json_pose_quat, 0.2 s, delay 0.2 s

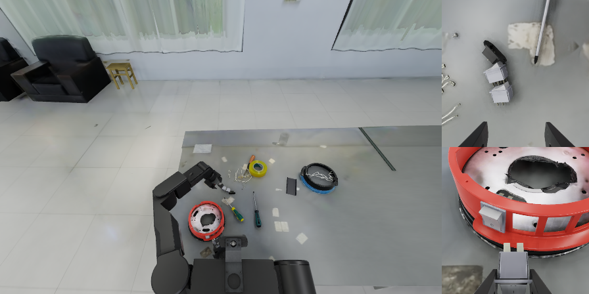R 210 79 65, 69 48 -54, 57 -82 0, 24. L 546 74 133, 2 -40 -92, -69 66 -30, 43. Camera -91 21 1158, 69 3 -72, 2 -100 -2
{"right": {"position": [0.210, 0.079, 0.065], "rotation": [0.144, -0.837, -0.265, -0.457], "gripper": 0.024}, "left": {"position": [0.546, 0.074, 0.133], "rotation": [0.068, 0.364, -0.909, 0.192], "gripper": 0.043}}

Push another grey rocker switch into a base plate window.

{"right": {"position": [0.224, 0.083, 0.062], "rotation": [0.137, -0.836, -0.264, -0.460], "gripper": 0.000}, "left": {"position": [0.557, 0.080, 0.129], "rotation": [0.066, 0.378, -0.907, 0.175], "gripper": 0.044}}
